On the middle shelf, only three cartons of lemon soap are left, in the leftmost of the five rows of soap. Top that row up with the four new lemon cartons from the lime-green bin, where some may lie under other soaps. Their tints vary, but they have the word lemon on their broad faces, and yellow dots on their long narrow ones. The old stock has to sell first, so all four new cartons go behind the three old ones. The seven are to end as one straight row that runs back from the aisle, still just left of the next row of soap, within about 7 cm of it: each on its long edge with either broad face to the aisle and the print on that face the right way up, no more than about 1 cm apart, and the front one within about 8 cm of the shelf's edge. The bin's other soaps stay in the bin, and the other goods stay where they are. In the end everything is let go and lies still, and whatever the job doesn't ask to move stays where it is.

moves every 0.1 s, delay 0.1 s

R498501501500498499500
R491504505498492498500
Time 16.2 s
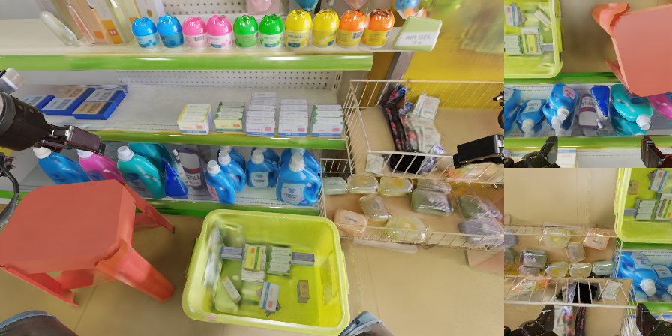C550 R598581318506587550400501509087 L409582334503588548401498511088

R481508512496482496500
R468514519494471493500
R453519526492459489500
R437524531491447486500
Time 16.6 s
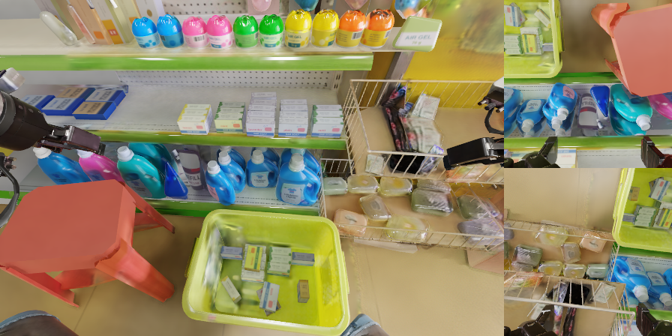C550 R593584321501588547400505493087 L409582334503588548401498511088

R421530534491437484500
R405536533491428482500
R391541530491421480500
R378545524492416479500
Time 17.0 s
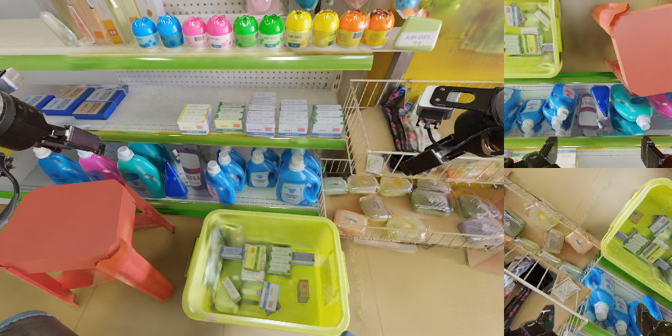C550 R573591329490592537420515442087 L409582334503588548401498511088

R404536516494434484500
R397538508495432484500
R391541500495430484500
R380545491495425483500
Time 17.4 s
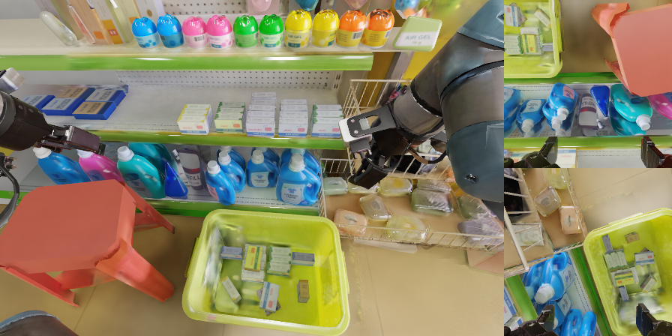C550 R547601333485596524470519406087 L409582334503588548401498511088

R404536490497440487500
R402538483497439487500
R404538476498441488500
R403539470498440488500
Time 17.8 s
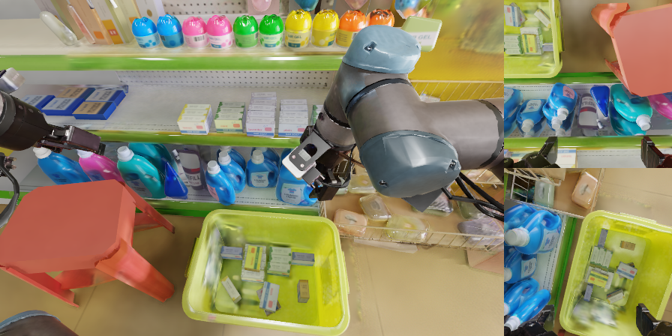C550 R522611329487598513526516405087 L409582334503588548401498511088

R408537467498443489500
R422532468498451491500
R442524474499464493500
R462515483499476496500
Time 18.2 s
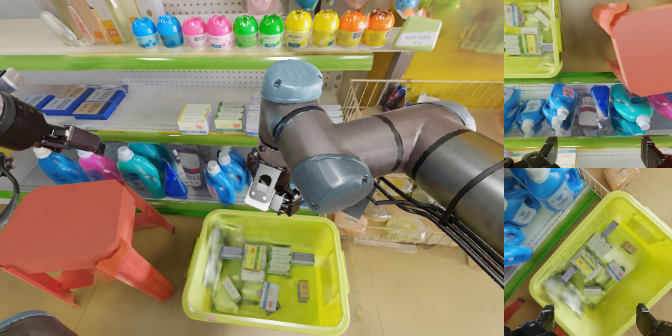C550 R500620321491599505568510427087 L409582334503588548401498511088

R478509490500487497500
R489504495500493499500
R495501498500497499500
R497500500
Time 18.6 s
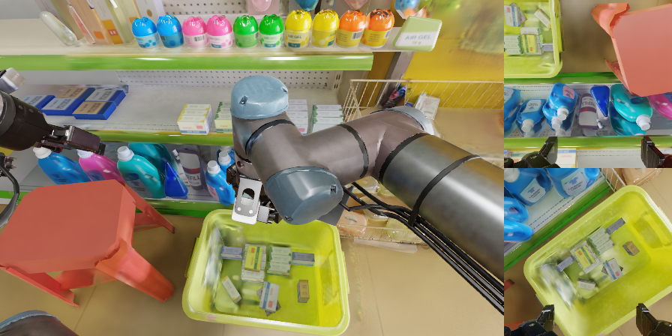C550 R496622319493600504574508433087 L409582334503588548401498511088

hold
hold
hold
hold
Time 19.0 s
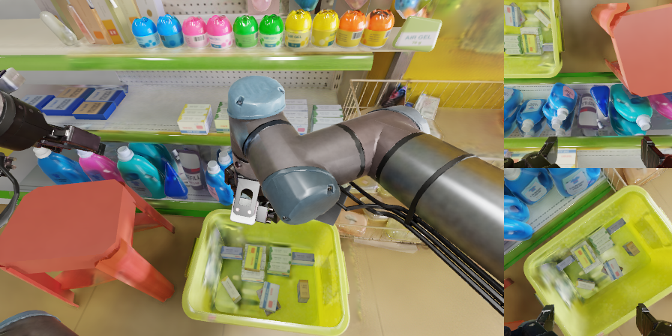C550 R496622319493600504575508434087 L409582334503588548401498511088

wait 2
R500503502
R497512507501498500500
R494525516501496500500
R489543526502494499500
R485562534502492498500
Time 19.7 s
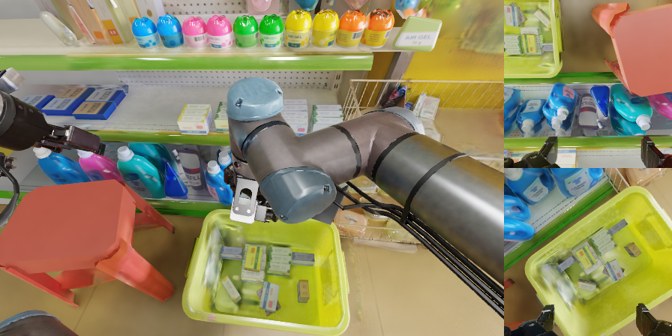C550 R495625322493600505576509435087 L409582334503588548401498511088

R482581540502490497500
R480599543503488497500
R479614542503486496500
R480627538503484496500
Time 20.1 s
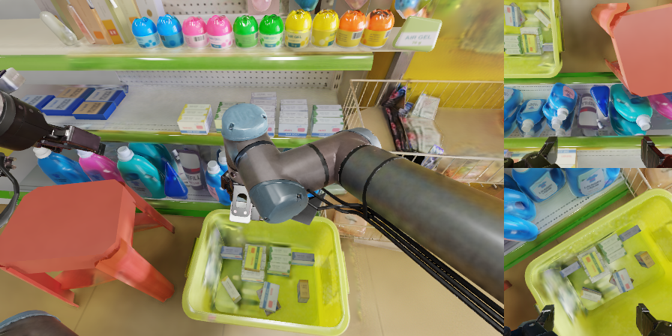C550 R490645332495600507581508442087 L409582334503588548401498511088

R485601527503487497500
R488608521503487496500
R491615514503486496500
R493627508503484495500
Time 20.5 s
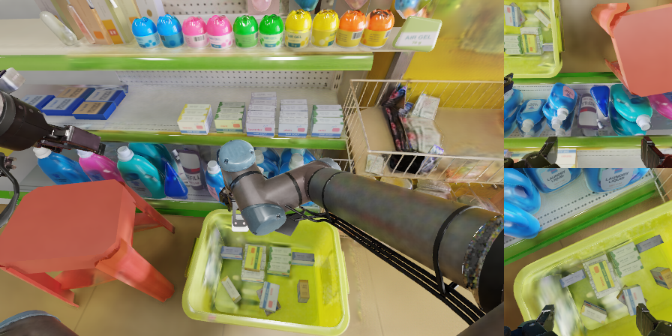C550 R486672339497600509587507452087 L409582334503588548401498511088

R496602503502487496500
R499606496503487496500
R502607489503487496500
R506613482503486496500
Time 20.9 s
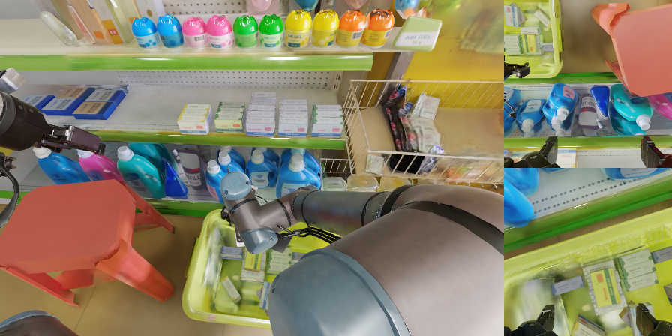C550 R485699340499599511593505463087 L409582334503588548401498511088

R509614475503485496500
R512608471503486496500
R513596468502487496500
R514581469502488496500
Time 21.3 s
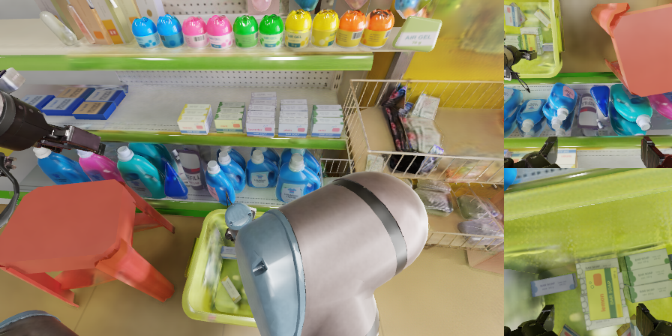C550 R487726335501599514597503474087 L409582334503588548401498511088

R513564472501490497500
R510546478501493498500
R507529485501496498500
R504517490
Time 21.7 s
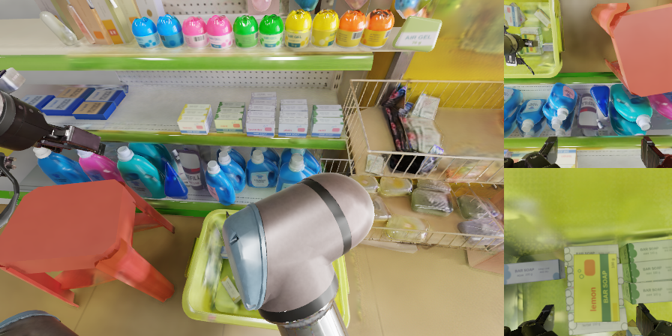C550 R490740329502599515598501481087 L409582334503588548401498511088

R503509494
R502504496
R501502498
hold
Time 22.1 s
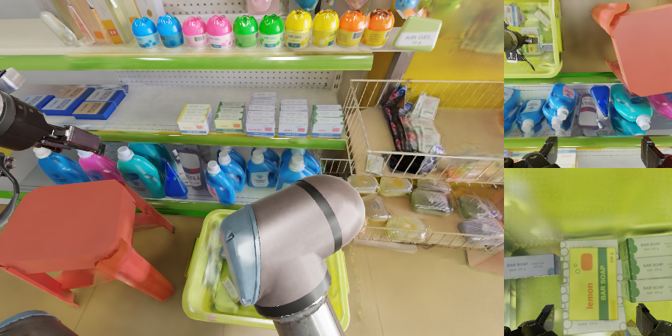C550 R490742328503599516598500482087 L409582334503588548401498511088

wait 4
R501511509
R503534524500499500500
R505546531
R505541528
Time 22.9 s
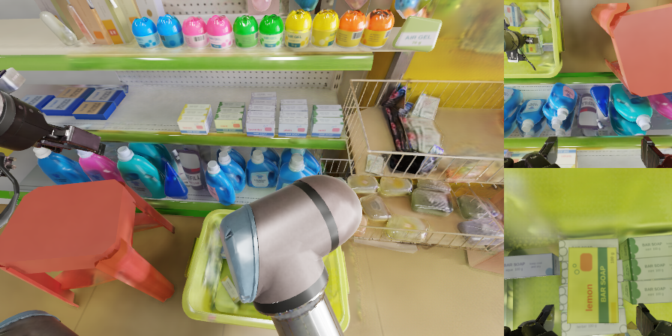C550 R490747330503599515598499483087 L409582334503588548401498511088

R504529520
R502517512
R501508507
R501504504
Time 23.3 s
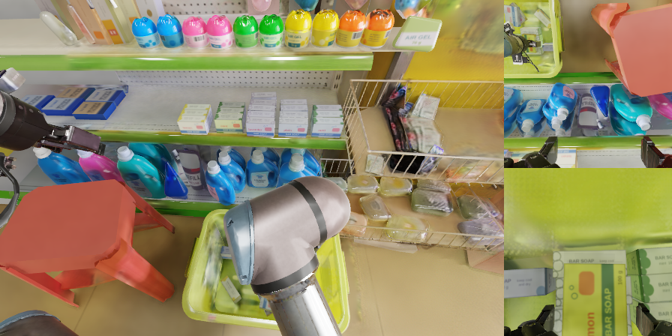C550 R491753335503599515599499483087 L409582334503588548401498511088

R500502503
R500501502
hold
hold
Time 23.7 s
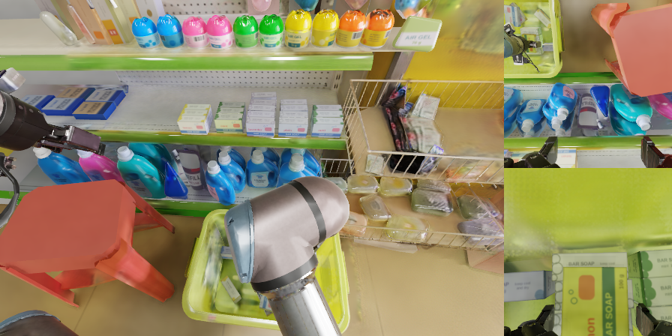C550 R491754336503599516599500483087 L409582334503588548401498511088

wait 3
L503504501499500498500
L510516503495498494500
L519532505490497487500
L529549508485494479500
L536561510480492472500
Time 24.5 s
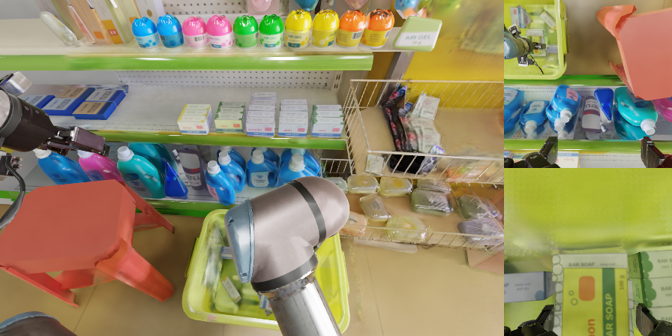C550 R491754336503599516599500483087 L412587334508590543401505509088

L540567511477490466500
L539566511476488463500
L535559510478488463500
L528548509481488467500
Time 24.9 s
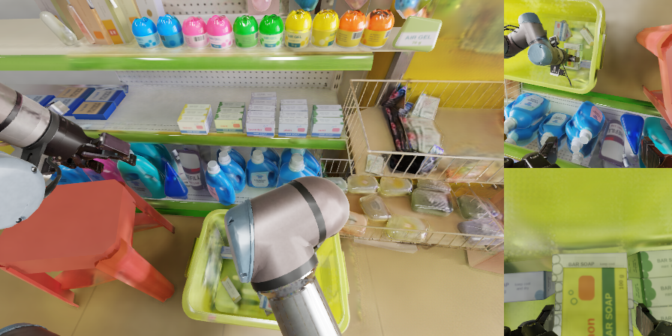C550 R491754336503599516599500483087 L422603337531591528406533498088

L520535507485491474500
L512522504490494483500
L507512502494496490500
L503506501497498495500
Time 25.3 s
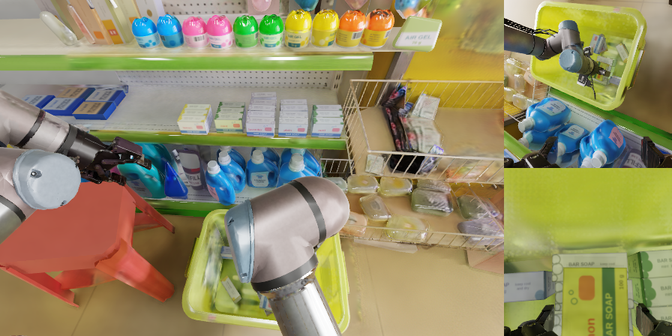C550 R491754336503599516599500483087 L426611338548586520415551486088

L502503501499499497500
hold
hold
hold
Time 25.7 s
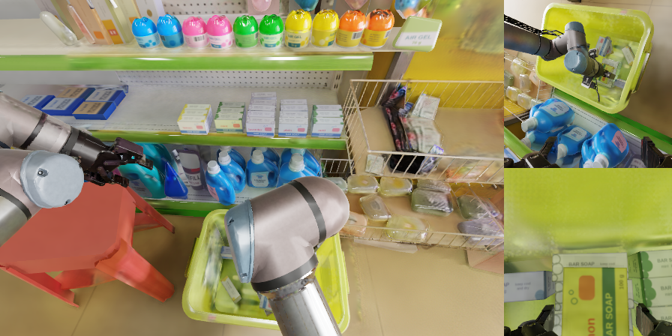C550 R491754336503599516599500483087 L427612339549585520416552485088

hold
hold
hold
hold
R500500500500500500460
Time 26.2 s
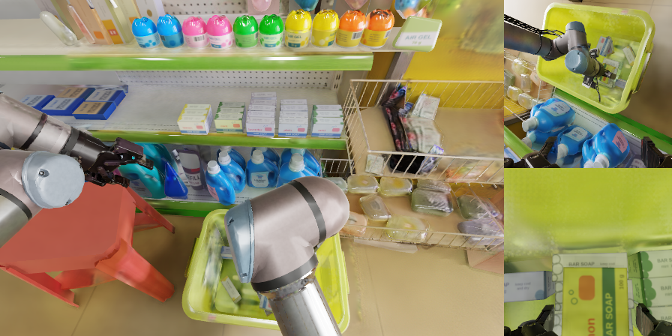C550 R491754336503599516599500483087 L427612339549585520416552485088

R500500500500500500460
R500500500500500500460
hold
R500500500500500500460
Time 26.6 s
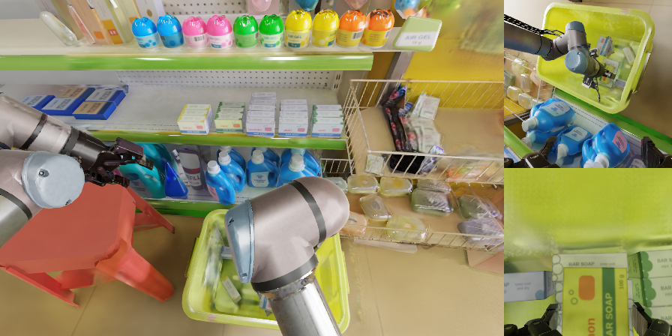C550 R491754336503599516599500483065 L427612339549585520416552485088

R500500500500500501460
R500497500500500501460
R500495500500500501460
R501483500
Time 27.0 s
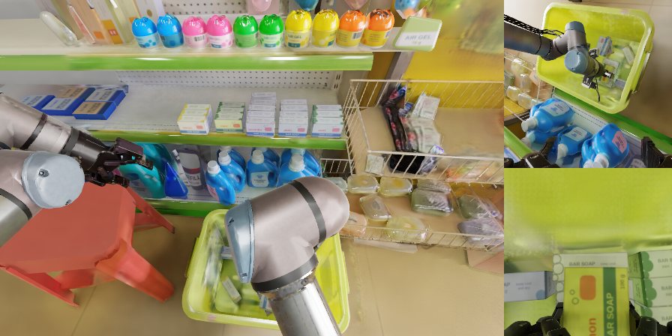C550 R491754335503599515599500483065 L427612339549585520416552485088

R501472501
R501452500
R500434500
R497420500501498501490
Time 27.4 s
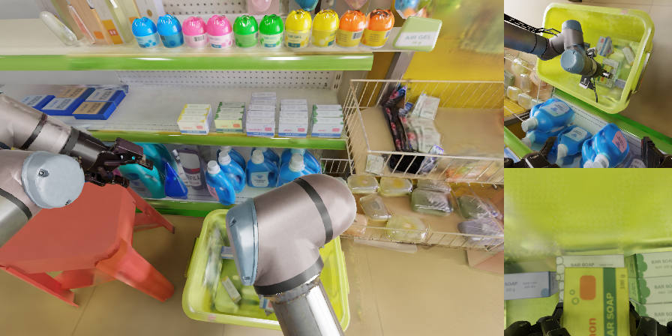C550 R491743336502599516599501483065 L427612339549585520416552485088

R495412501501496502490
R488408501503491505490
R490429500503492504490
R486429500505489507490
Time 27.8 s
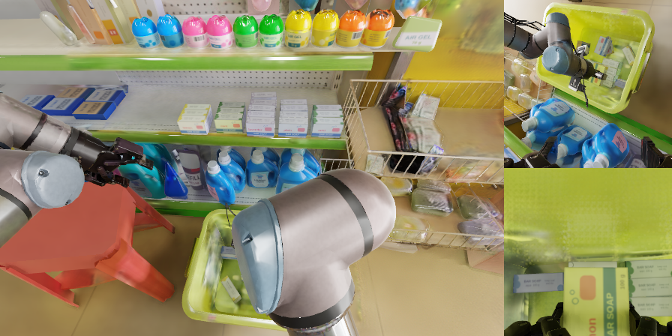C550 R489723336498598518599504488065 L427612339549585520416552485088

R480431501507485509490
R474427501509481512490
R470429502510478514490
R467431503511476515490
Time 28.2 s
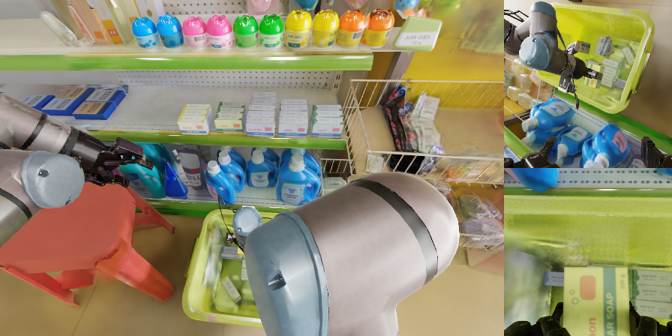C550 R484708336489597522599512501065 L427612339549585520416552485088

R465435503512475516490
R464438503512475516490
R464440503512475516490
R464442503512474516490
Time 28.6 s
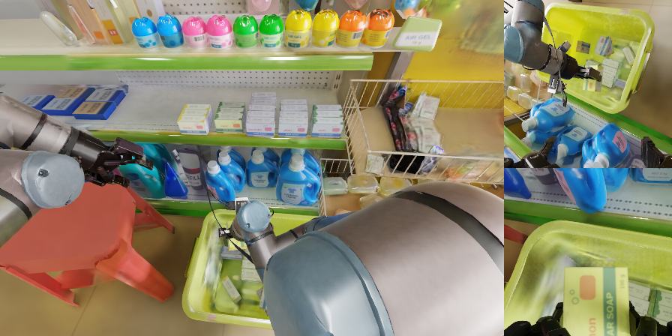C550 R475693337471592527594524523065 L427612339549585520416552485088

R464442503512474516490
R464442503512474516490
R464442502512474516490
R464442502512474517490
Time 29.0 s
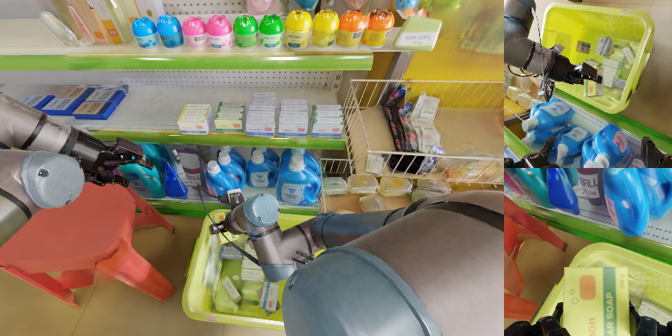C550 R467680338453584527583532545065 L427612339549585520416552485088

R463441503513474517490
R464441503513474517490
R464441504513474517490
R464441504512474517490
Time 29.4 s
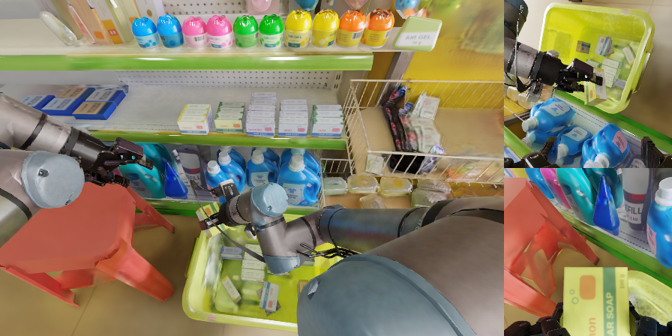C550 R458666338436573523566537565065 L427612339549585520416552485088

R464441503512474516490
R464441503512474516490
R464441503512475516490
R464441503512475517490
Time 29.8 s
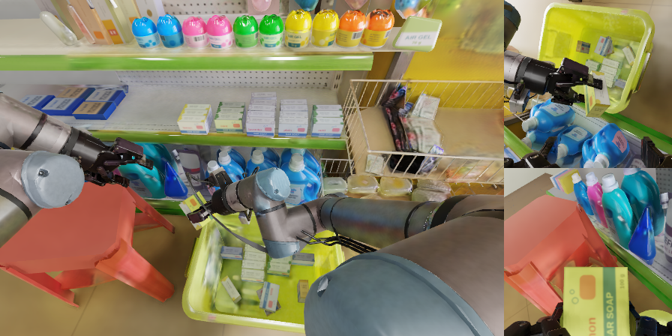C550 R449652339423562514545538581065 L427612339549585520416552485088

R465441502512475517490
R465442502512474517490
R466445502512475516490
R467446502511475516490
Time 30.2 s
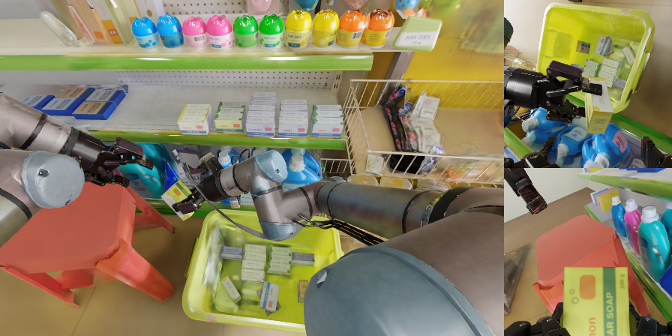C550 R439636339412548500518533593065 L427612339549585520416552485088

R473455502509480513490
R478464502508484511490
R485476501505489507490
R490486501503493504490
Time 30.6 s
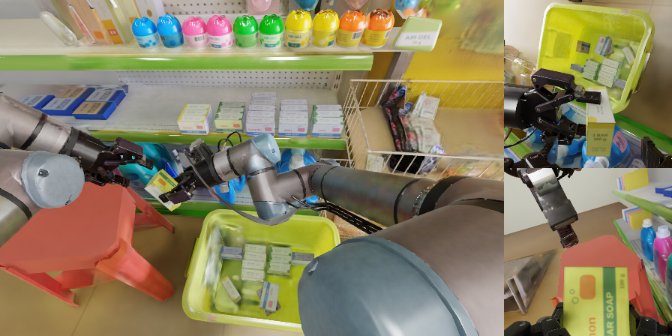C550 R433627340409540490501527596065 L427612339549585520416552485088

R495493500502496502490
R497497500
R498499500
hold
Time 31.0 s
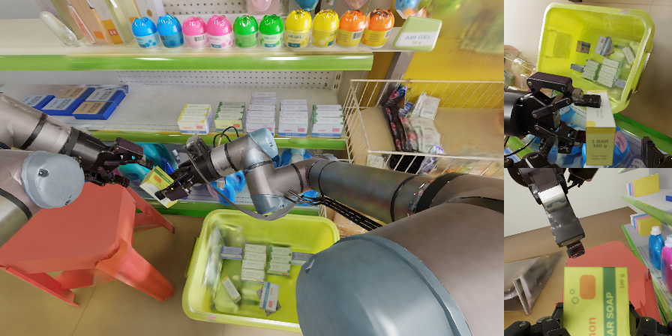C550 R432625340409539488498526597065 L427612339549585520416552485088

hold
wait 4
L503507502501499500500
L508520504504498501500
L511526505506497501500
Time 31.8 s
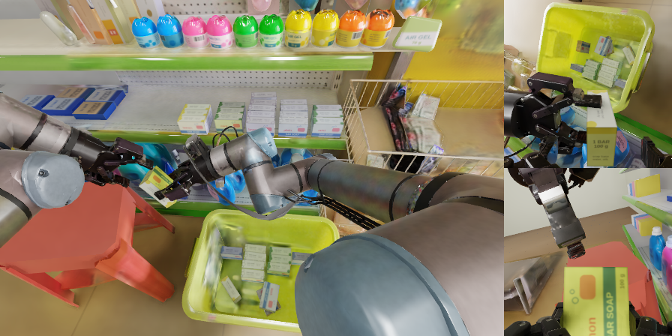C550 R432625340409539488498526597065 L427613339549585521416552485088

L510523504505498500500
L508515503504498500500
L505508501
L503504501
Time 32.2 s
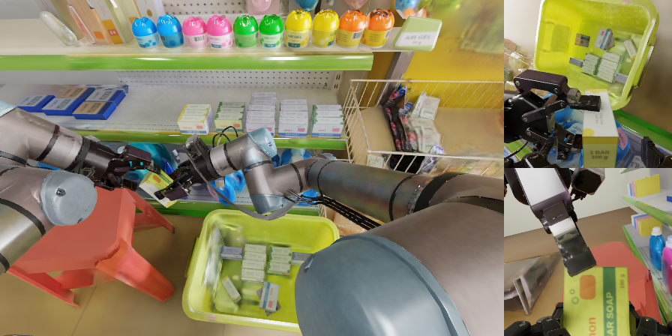C550 R432625340409539488498526597065 L429618340548584525416553485088

L501502500
hold
hold
hold
